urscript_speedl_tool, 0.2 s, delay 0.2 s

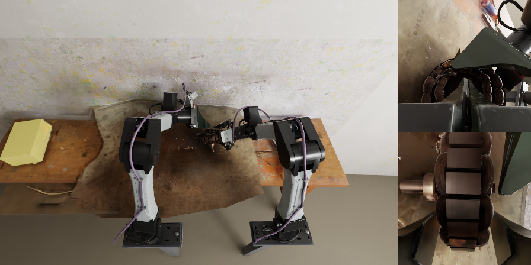R 63 788 531, -92 38 11, -19 -67 72, 66. L 21 738 550, 91 32 24, 40 -72 -56, 0. Camera 834, -2 82 57, 100 2 0

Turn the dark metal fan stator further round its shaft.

speedl(in_tool([0.000, 0.000, 0.000, 0.00, 0.00, 0.00]), a=5) # right
rq_move(62) # right
speedl(in_tool([-0.008, 0.001, 0.002, 0.00, 0.00, 0.00]), a=5) # left
rq_move(255) # left
